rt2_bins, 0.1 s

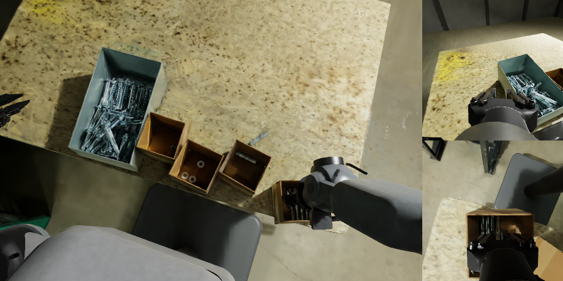R 298 -262 27, -1 0 -100, -38 92 0, 16. L 289 465 231, 76 -27 -60, -35 -94 -1, 26. Camera 138 -72 1000, 25 9 -96, 33 -95 0

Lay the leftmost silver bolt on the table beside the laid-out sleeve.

0 128 127 128 127 128 128 209 128 128 128 128 128 128 183
